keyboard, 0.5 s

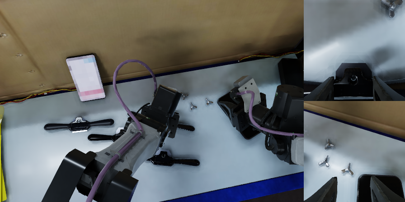R 216 661 303, -50 55 67, 80 1 59, 37. L 28 716 271, 13 87 47, 97 0 -25, 44. Camera 739, 0 91 42, 100 0 0

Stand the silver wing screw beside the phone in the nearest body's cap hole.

R> x1 L> d1 w2 z14
